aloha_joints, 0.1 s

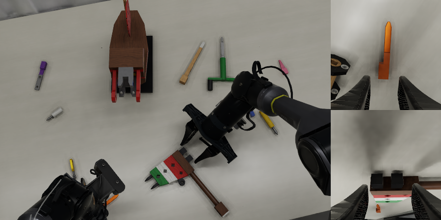R joints 17 121 -66 45 62 46, 269 -76 36, -33 55 -77, -86 -51 1, 47. L joints -38 86 -34 -1 43 21, 161 171 52, 0 0 -100, -85 -53 0, 30. Camera 76 18 904, 33 -4 -94, -13 -99 0
[-0.659, 1.507, -0.589, -0.019, 0.745, 0.362, 0.30, 0.300, 2.110, -1.152, 0.787, 1.074, 0.811, 0.47]

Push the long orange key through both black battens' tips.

[-0.659, 1.507, -0.589, -0.019, 0.745, 0.362, 0.30, 0.295, 2.121, -1.165, 0.784, 1.071, 0.807, 0.47]
